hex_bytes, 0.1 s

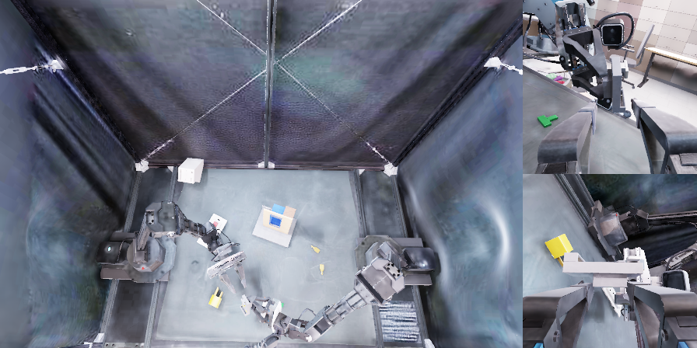R -30 1119 52, -89 19 41, 1 -91 42, 32. L -73 1118 98, 52 -10 -85, -84 -26 -48, 34. Camera 1251, 0 90 44, 100 -1 0

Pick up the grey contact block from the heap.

7E481E7AC8147EC809FFF80080080080080080063E
